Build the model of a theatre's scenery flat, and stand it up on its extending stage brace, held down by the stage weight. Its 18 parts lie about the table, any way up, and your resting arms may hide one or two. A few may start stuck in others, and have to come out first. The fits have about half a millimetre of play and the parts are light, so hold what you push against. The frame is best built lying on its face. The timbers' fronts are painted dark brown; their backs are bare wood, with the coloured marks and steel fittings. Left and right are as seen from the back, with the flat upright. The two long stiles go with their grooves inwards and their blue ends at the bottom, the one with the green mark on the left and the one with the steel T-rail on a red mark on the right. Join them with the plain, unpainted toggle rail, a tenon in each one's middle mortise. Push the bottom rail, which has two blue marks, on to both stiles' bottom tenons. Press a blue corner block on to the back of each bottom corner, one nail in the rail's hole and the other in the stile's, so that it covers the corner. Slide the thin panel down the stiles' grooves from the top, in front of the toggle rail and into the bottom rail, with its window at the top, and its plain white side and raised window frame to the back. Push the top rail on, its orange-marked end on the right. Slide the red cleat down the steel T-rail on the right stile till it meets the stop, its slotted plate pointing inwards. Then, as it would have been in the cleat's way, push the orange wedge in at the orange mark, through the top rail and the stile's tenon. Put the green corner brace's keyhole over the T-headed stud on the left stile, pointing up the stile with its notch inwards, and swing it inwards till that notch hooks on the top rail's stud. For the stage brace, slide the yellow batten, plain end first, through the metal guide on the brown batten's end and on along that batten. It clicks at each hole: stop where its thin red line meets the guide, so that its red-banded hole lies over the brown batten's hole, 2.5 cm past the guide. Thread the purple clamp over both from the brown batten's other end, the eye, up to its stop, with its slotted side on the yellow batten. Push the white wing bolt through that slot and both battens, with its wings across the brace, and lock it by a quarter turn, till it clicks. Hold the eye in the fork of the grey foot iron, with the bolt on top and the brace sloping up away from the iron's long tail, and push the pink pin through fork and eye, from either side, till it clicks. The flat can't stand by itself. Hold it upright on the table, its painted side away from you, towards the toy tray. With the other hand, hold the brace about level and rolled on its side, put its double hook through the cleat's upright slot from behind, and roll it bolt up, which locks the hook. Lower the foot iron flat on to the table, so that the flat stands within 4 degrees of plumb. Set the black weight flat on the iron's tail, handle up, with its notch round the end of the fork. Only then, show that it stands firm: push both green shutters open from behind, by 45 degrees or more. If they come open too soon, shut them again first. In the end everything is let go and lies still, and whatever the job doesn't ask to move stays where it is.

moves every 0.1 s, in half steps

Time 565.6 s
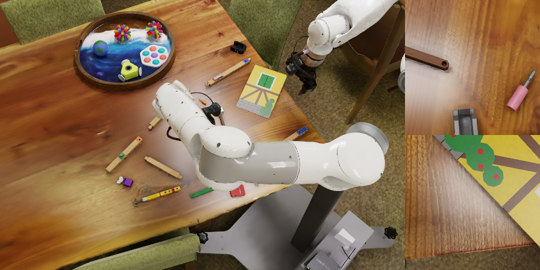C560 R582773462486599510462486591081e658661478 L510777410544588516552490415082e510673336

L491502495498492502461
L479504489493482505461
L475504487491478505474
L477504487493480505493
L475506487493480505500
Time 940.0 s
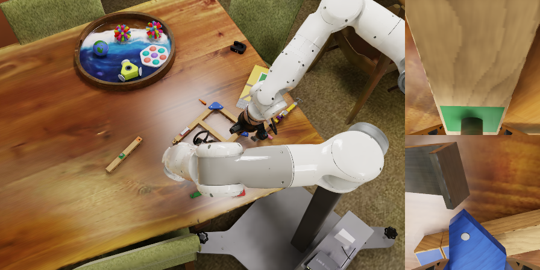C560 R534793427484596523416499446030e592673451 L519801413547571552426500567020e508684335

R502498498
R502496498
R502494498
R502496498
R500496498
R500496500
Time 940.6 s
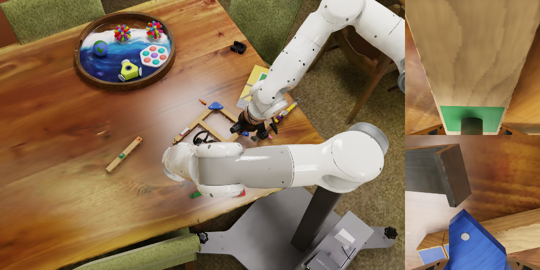C560 R534792426484596523416499446030e593673452 L519801413547571552426500567020e508684335

hold
hold
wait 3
L500500502500500500514
L500500502500500500513
L500500500500500500511
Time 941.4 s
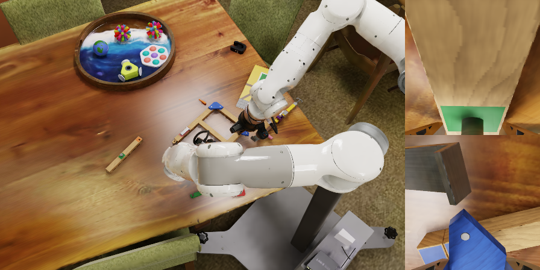C560 R534792426484596523416499446030e593672452 L519801413547571552426500567031e508684335

hold
hold
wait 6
R500486502500488496490 L493486491
R500474504499476494490 L484472482
R495480505500478496490 L484470484
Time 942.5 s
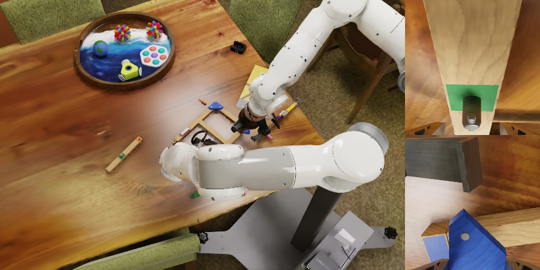C560 R534789426485597521421501439030e594670452 L517798412547571553426500567032e509682333

R498492504500484496490 L491472489
R500498502500484496490 L495474491
R497498508500486498490 L495476493
R497500508500490498490 L497478494
R500500504500490498490 L497480494
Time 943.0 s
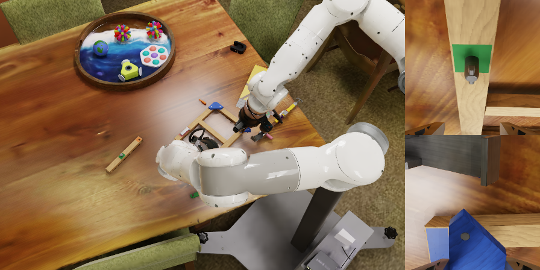C560 R535788427486597519430504428030e595668453 L515791410547571553426500567032e510679329

R497498506500478496490 L498490496
R497498508499468494490
R497498510499464492490
R497496512499464492490 L500500498
R497496510499464494490
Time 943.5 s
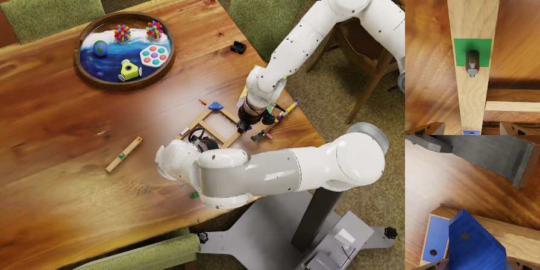C560 R535787428488598513456507411030e596666454 L515790409547571553426500567032e510678328

R497496512499464494490 L500498498
R497498510499462494490
R497496512498464496490
R499496510498464496490 L500498500
R499496510497464496490
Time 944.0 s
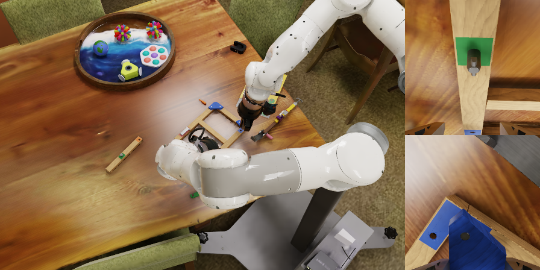C560 R535786429490599507490506401030e598666456 L515790409547571552426500567032e510678328

R499498508497464496490
R499498508497464496490
R498498504497462496490 L500498500
R497496506496464498490
R498496504496464498490e504494500
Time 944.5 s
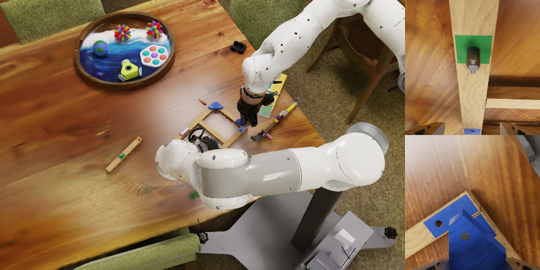C560 R535785430492600501525503403030e601667459 L515790409547571552426500567032e510678327

R500498504496464498490e501486494
R501498512498462498490 L500498500
R501498512496464498490
R499498506496480500490e494478483
R500498502496482500490e489464471
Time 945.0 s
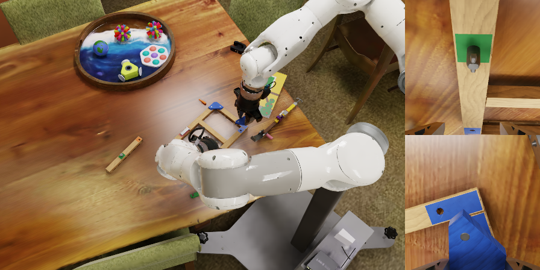C560 R535785431493600495551499414030e601664458 L515789409547571552426500567032e510678327

R501498510500474498490
R501500512500476498490
R499498506498478500490 L500498500
R499498506498476502490e494480481
R499498508498476500490e492482479
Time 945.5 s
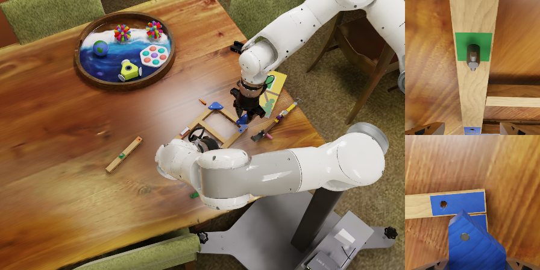C560 R535784431495600492568497426030e600660454 L515789409547571552426500567032e510677327

R501500512498470500490
R499500510496464502490 L500498500
R501500508496462502490
R501500508496462502490
R501500506496464503490
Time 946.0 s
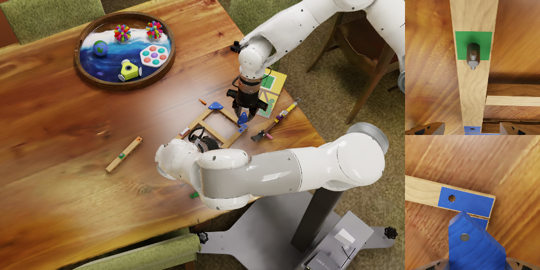C560 R535784433497599486589496455030e599659453 L515789409547571552426500567032e510677327

R501500506496464503490
R503500506496462502490 L500498500
R501502508496462503490
R501502506496462503490
R503502506494464503490e495504495 L500498500
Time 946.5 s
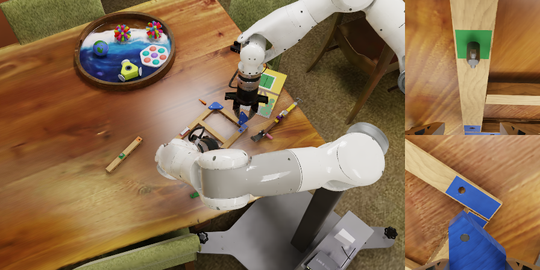C560 R535783433499598481599498485030e599660453 L515789409547571552426500567032e510677327

R501502506493464505490
R503502508495462505490
R501502506498478502490
R501502508
R502502504
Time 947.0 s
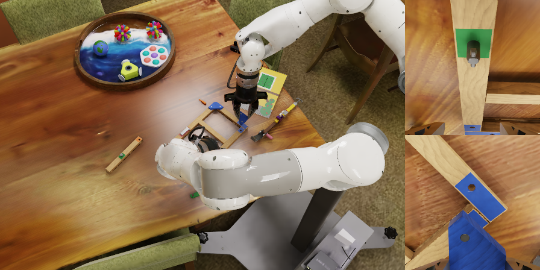C560 R535783433501597476600501508030e598661453 L515789409547571552426500567032e510677327

R502502502
R502502502
R502502504
R502502504
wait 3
R500508500
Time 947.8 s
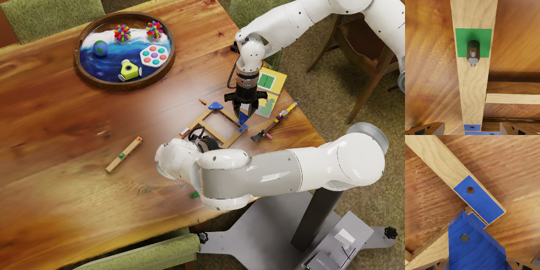C560 R535784434501597477600501509030e598662453 L515788409547571552426500567032e510677327

R500514500
R500512500500502500490
R498508500
R498506500
R498506500
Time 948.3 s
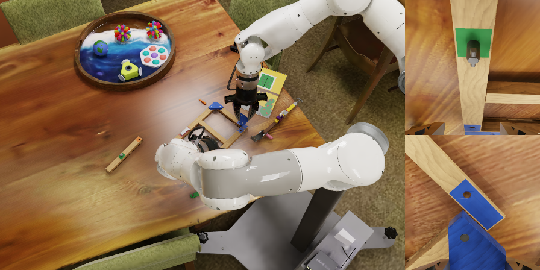C560 R536786434502597477600500508030e597663453 L515788409547571552426500567032e510677327

R498506500
R498508500
R498508500
R498508502
R498506502
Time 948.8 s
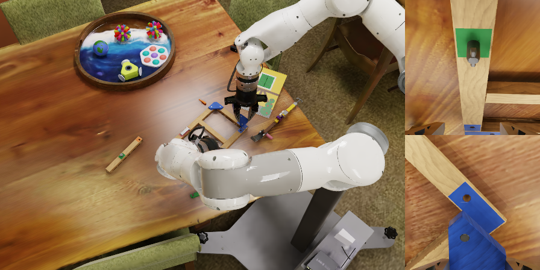C560 R536788434502597477600500508030e596664453 L515788409547571552426500567032e510677327

R498506502502502502490
R498506500
R502508498
R500504500
R500506500
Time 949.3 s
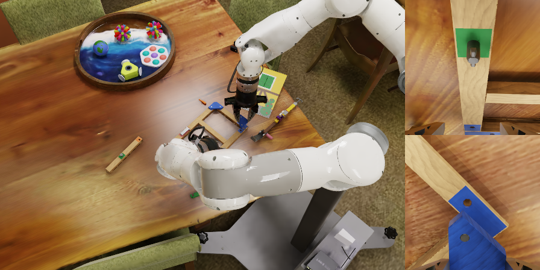C560 R536789434501597478600501507030e596665453 L515788409547571552426500567032e510677327

R500506500
R500504500
R498504500
R498504500
R498504500
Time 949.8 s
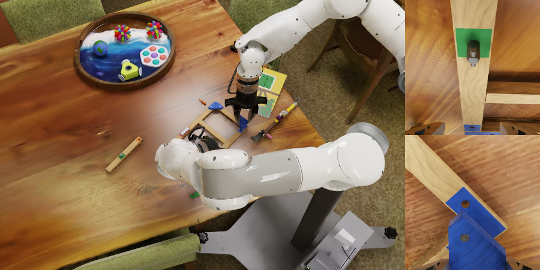C560 R536790434501597477600501507030e596665453 L515788409547571552426500567032e510677327

R498504502
R498506502
R498506502
R498504500
R498504500
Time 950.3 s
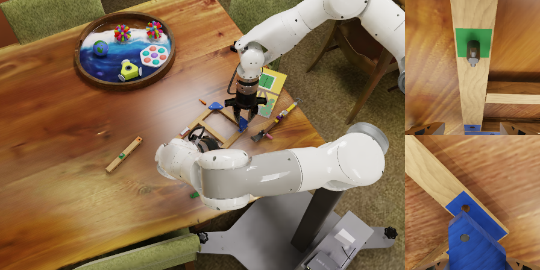C560 R536792434501597478600501507030e596666453 L515788409547571552426500567032e510677327

R498506500
R498506500
hold
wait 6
R500502502
R500504502
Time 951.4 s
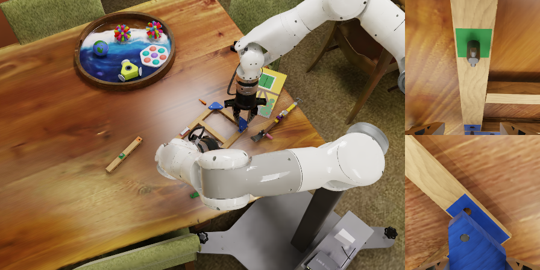C560 R536793434500597478600501507030e595667453 L515788409547571552426500567032e510677327

R498504502500502498490
R498504500
R500504498
hold
R502504500
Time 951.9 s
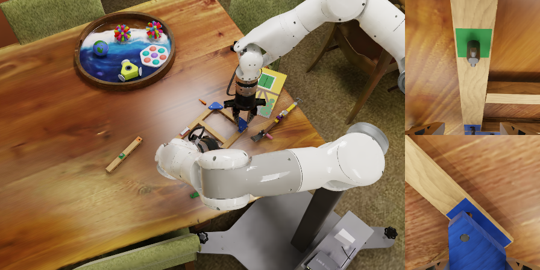C560 R535794434501598478600500506030e595668453 L515788409547571552426500567032e510677327

R500504500
hold
R500504500
R500506500
R500504500
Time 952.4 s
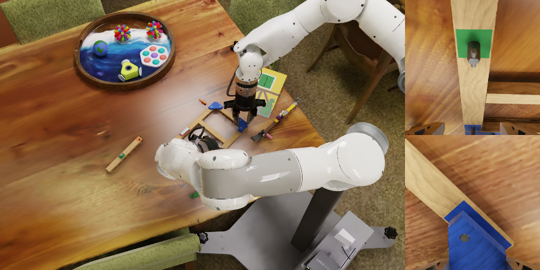C560 R536795434501597478600500506030e595669453 L515788409547571552426500567032e510677327

R500504500
R500504500
hold
R500504500
R500506500
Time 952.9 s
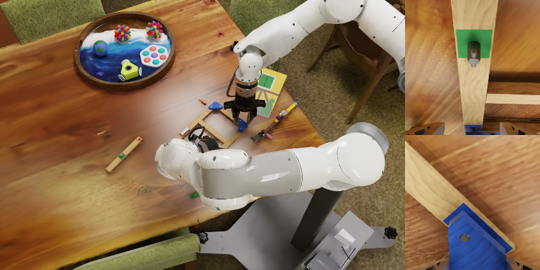C560 R536796434501598478600500506030e594669453 L515788409547571552426500567032e510677327

R500504500
R500504500
R500504500
R500504500
R500504498
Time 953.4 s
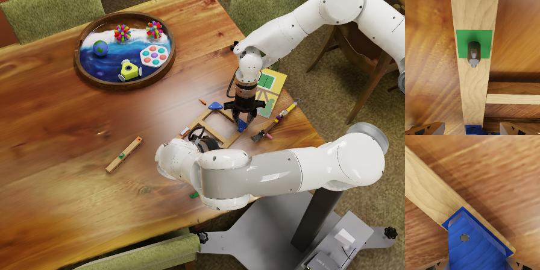C560 R536797434501598478600500506030e594670453 L515788409547571552426500567032e510677327

R500504498
R500504500
R500504500
R500504498
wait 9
R500504498500500500514
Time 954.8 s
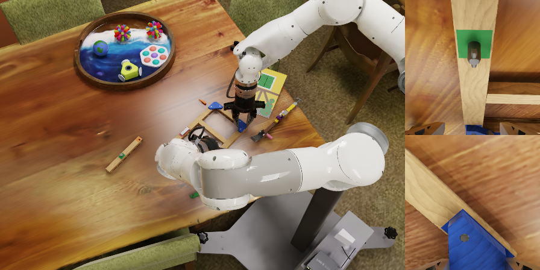C560 R535797434501598478600500506031e594671453 L515788409547571552426500567032e510677327

R500504498500500500514
R500502498500498500511
R506502499
R506502499
R504502498
R504502498
R504502498
R504502498
R504502498
R504502498
R504502498
R504502498
R504502498
R504502498
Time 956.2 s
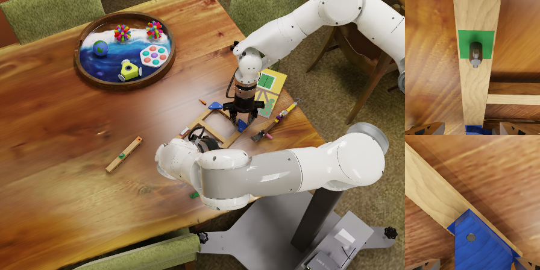C560 R535798434500598478600501507042e594670453 L515788409547571552426500567032e510677327

R503470504
R505438511500502498500
R500428518500514504500
R506440519499524508500
R516464516499528510481
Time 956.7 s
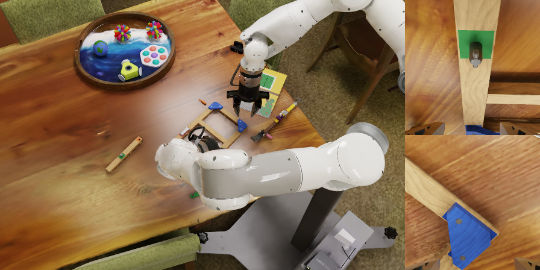C560 R537787438498598478600502497042e600662455 L515788409547571552426500567032e510677327

R517480512499528510481
R521492513499530508490
R518494516501530508500e535470512
R518494516499530508500e535474512
R520494517497530510500
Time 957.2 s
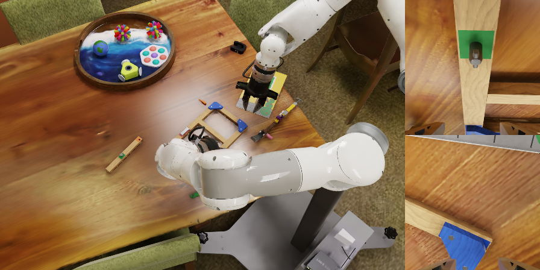C560 R542784442483597481594510468024e610654460 L515788409547571552426500567032e510677327

R520494519497530510500
R520494517497530510500
R518494516495530509500
R520496517493530509500
R518496518495530509500
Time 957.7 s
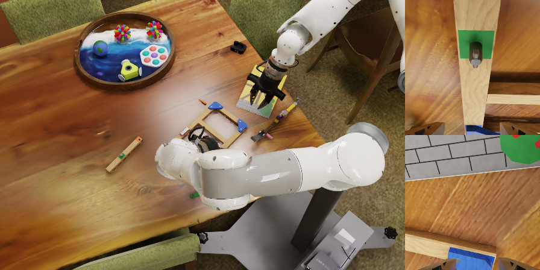C560 R547784447470594483580516443024e622653467 L515788409547571552426500567032e510677327

R518496518495530509500
R518496516493528511500
R518498516493530511500
R518498516491530511500e542502517
R518496516489528511500
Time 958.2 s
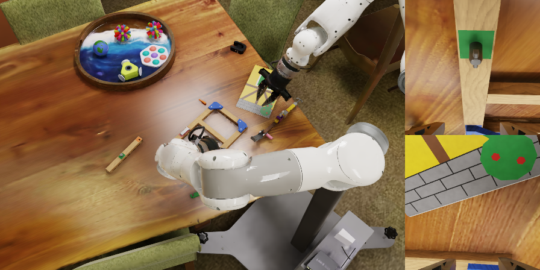C560 R552784452458590486561517422024e633654473 L515788409547571552426500567032e510677327

R518496520489528511500
R518498520490528513500
R518498518490528513500
R518498516489528511500
R509498511491516507500
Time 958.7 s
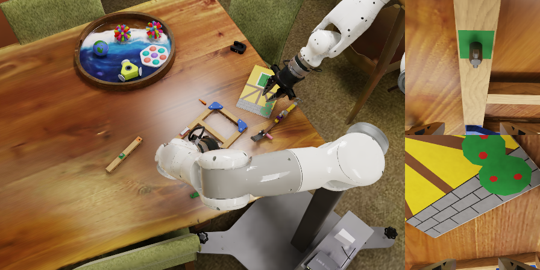C560 R557784456447584490539514409024e645658477 L515788409547571552426500567032e510677327

R507498511493514507500
R508498513491518509500
R511500511491518507500
R509498511491516507500
R508496513493514509500
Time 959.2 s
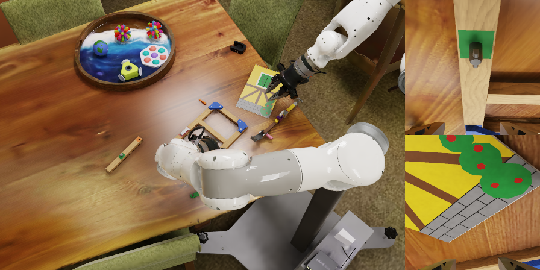C560 R559784459440580491526509404024e652662479 L515788409547571552426500567032e510677327

R508498513493514507500
R507498511493512505500
R505498509493512505500
R505498511495512505500
R505498509495510505500
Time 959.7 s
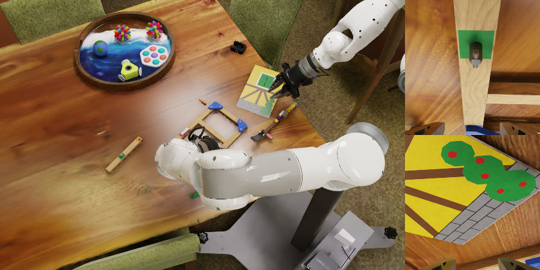C560 R562784461436577493516504401024e658664479 L515788409547571552426500567032e510677327

R503498508495508505500
R503498508495508505500
R501498508496506503500
R501498506498506504500e502500498
R501496508498506504500
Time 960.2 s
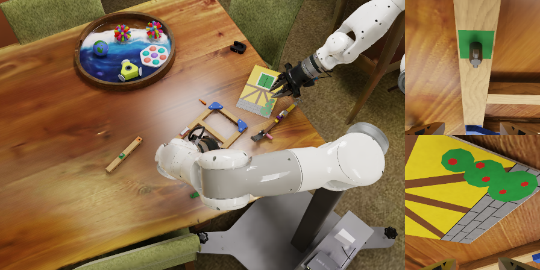C560 R563784462433574494510501401024e661666479 L515788409547571552426500567032e510677327

R501498506498506502500
R499496506498504504500
R499496506498504504500
R501498506498506504500
R499496508498506504500
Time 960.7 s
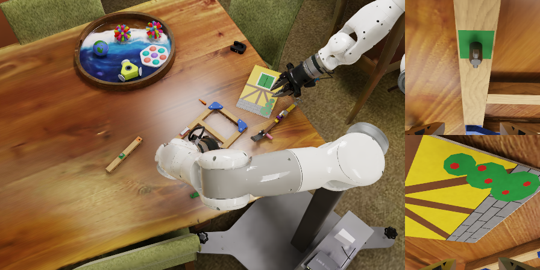C560 R564784463432573495506498400024e663667479 L515788409547571552426500567032e510677327

R501498506498506504500
R501496506498506504500
R501498506498504504500
R499496508498504504500
R501496508498506504500
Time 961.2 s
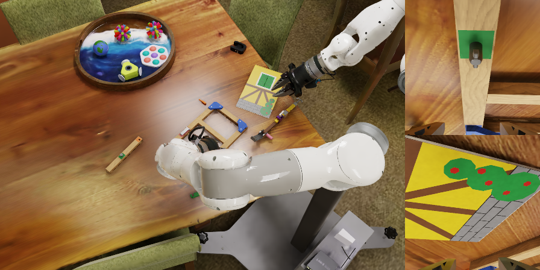C560 R565785464430571495503496400024e665668479 L515788409547571552426500567032e510677327

R499498508
R497498506
R497496506
R495494505
R495494505
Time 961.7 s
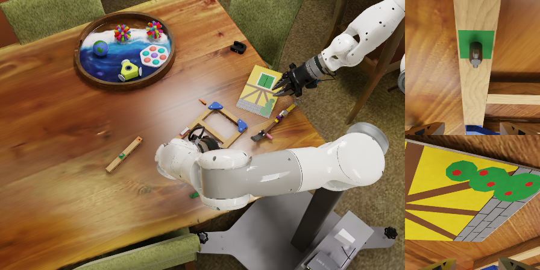C560 R565785464429571496501495400024e666669479 L515788409547571552426500567032e510677327

R498496504
R498496504
hold
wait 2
R507502507493508505500
R516504516485518510500
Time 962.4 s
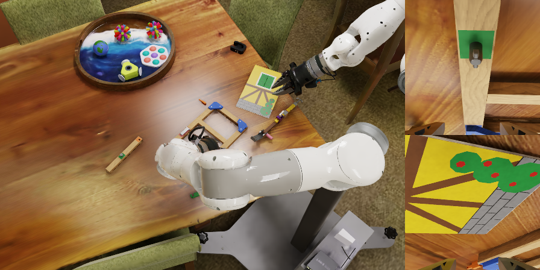C560 R565784465427568497497492400024e669670479 L515788409547571552426500567032e510677327

R524510519480522512500
R524508519480522512500
R524508519480520512500
R522508519480520512500
R524510519480520512500
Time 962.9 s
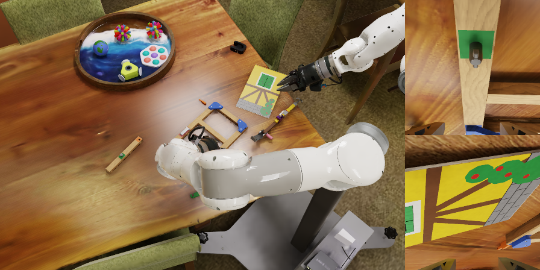C560 R570785470419558500481473406024e680678477 L515788409547571552426500567032e510677327

R524510517480520514500
R524510519480520514500
R522510519478518513500
R522510519478516513500
R522508521480516514500
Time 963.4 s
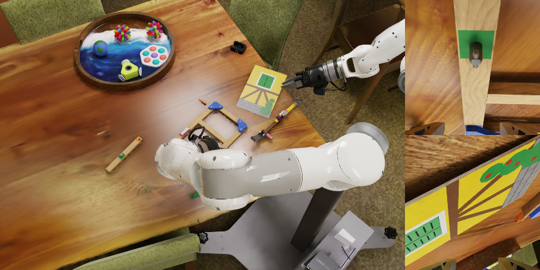C560 R575786475412548504471452417024e688686473 L515788409547571552426500567032e510677327

R522508521480516514500
R520508521478516513500
R520510521478514515500
R522510521478512515500
R522512519478512513500
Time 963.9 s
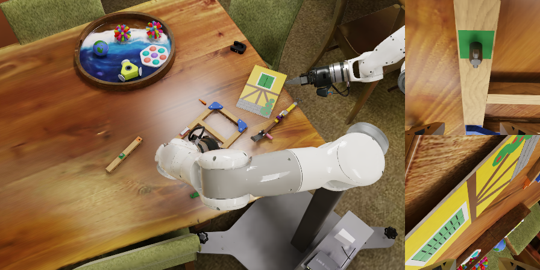C560 R580788479407537507469434432024e688690473 L515788409547571552426500567032e510677327

R520512519480512514500
R520512517480510514500
R520512517478508515500
R520512517478508515500
R518512516480508514500
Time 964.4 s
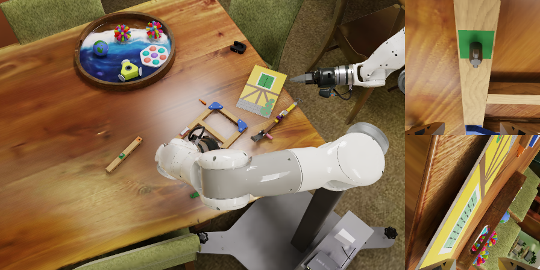C560 R585790484404525510473418450024e683696476 L515788409547571552426500567032e510677327

R511508509487506508500
R509508509489506507500
R511506509485506510500
R513508510485504510500
R513498512482504512500
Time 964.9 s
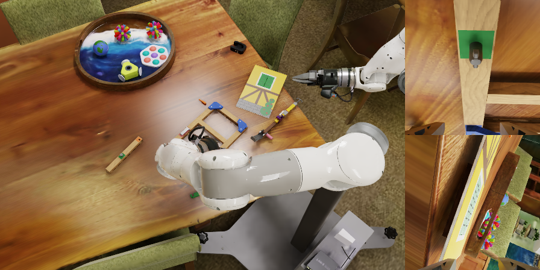C560 R588791487402517513479409465024e680701476 L515788409547571552426500567032e510677327

R514488514478506515500
R516486514476506517500
R517486512476506519500
R516486514476506519500
R516486514476504517500
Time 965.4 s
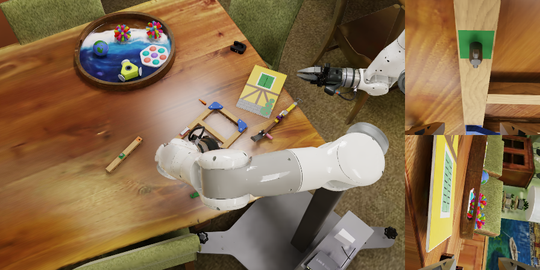C560 R593787491401504517494401488024e679706476 L515788409547571552426500567032e510677327

R509492509487502508500
Re507506495
hold
hold
hold
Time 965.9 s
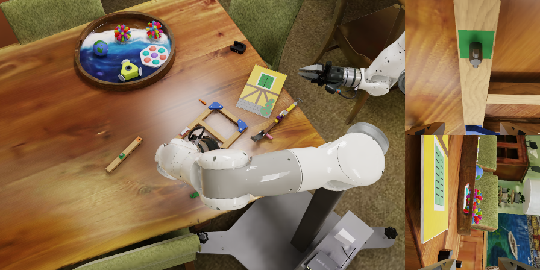C560 R594787492402502517496400491024e679707475 L515788409547571552426500567032e510677327

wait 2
R494510499
R490520501
R487522505
R489524505
R489524505e495530491
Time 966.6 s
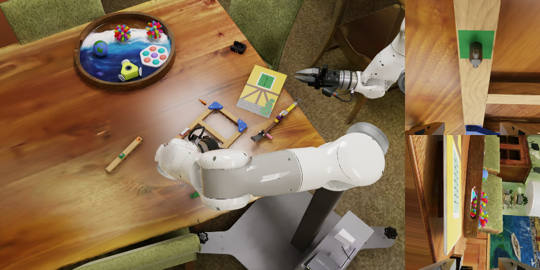C560 R591791492401503517496400492024e676711476 L515788409547571552426500567032e510677327

R487522505e497530490
R493512505
R489512505
R489516507
R489510505
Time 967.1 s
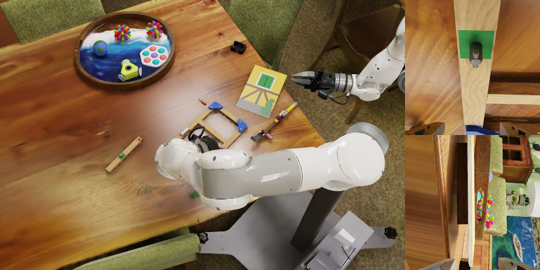C560 R588796492401503517496400492024e674716474 L515788409547571552426500567032e510677327

R489506505e505514491
R485504506e507514491
R485502508
R489500507
R492502503
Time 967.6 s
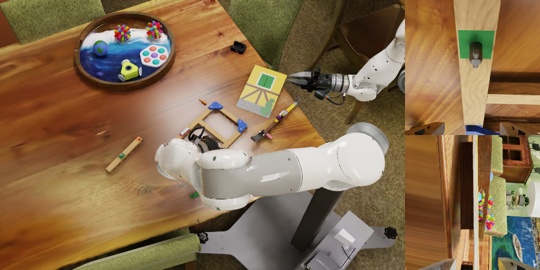C560 R585797492401502517496400492024e674718473 L515788409547571552426500567032e510677327

R493500505
R493500505
R493498505e509508493
R491498505e509508491
R495498505
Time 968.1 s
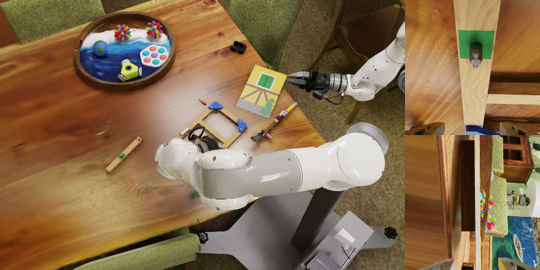C560 R584797493401503517496400491024e675718473 L515788409547571552426500567032e510677327

R494498503
R492500503
R490500503
R492498503
R493498505
